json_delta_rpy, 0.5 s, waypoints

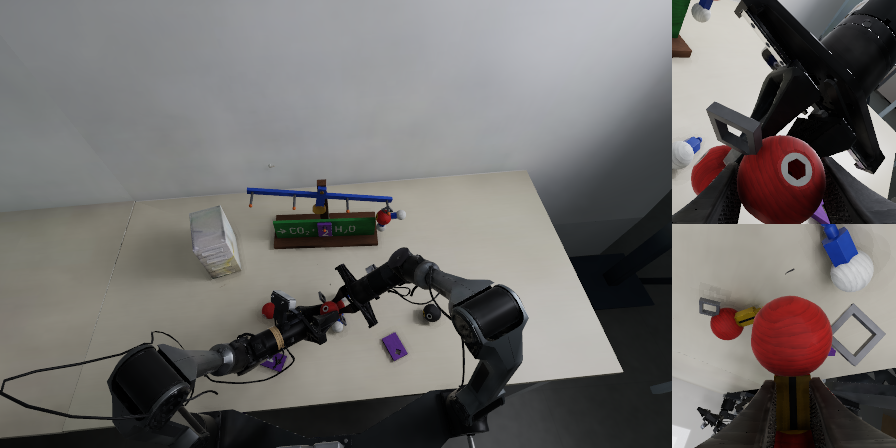R 246 -31 119, -11 73 -67, -86 -41 -31, 19. L 224 -9 146, 46 -84 -30, -62 -54 56, 45. Camera -87 -25 983, 56 -3 -83, -9 -100 -3

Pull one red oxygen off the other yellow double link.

{"right": {"position": {"x": 11.9, "y": -11.4, "z": -18.8}, "rotation": {"roll": -3.2, "pitch": -1.3, "yaw": -2.2}, "grip": 0.00}, "left": {"position": {"x": -3.2, "y": -7.1, "z": 28.9}, "rotation": {"roll": -4.4, "pitch": -2.9, "yaw": -0.9}, "grip": 0.00}}
